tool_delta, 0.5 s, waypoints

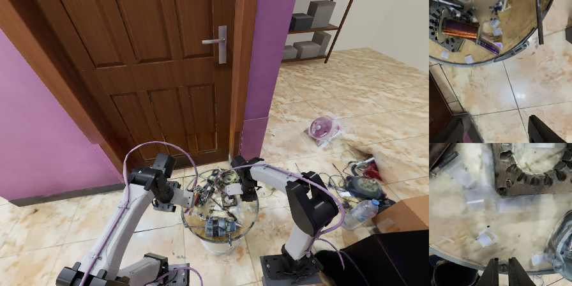R 122 781 380, 0 100 -1, -5 1 100, 6. L -177 639 302, 8 98 19, -13 20 -97, 45. Camera 860, -2 72 69, 100 3 0

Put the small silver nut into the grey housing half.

R472576506500500518494 L500500500500500500501
